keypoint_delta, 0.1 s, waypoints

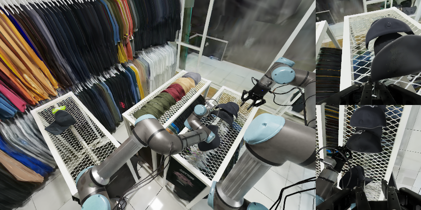R 557 654 604, -30 95 -12, 83 19 -52, 41. L 426 921 759, 50 74 46, 58 11 -81, 8. Camera 955, -1 72 69, 100 2 0

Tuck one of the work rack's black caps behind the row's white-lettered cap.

R500500500504501496497499501 L503502503511503484487498516
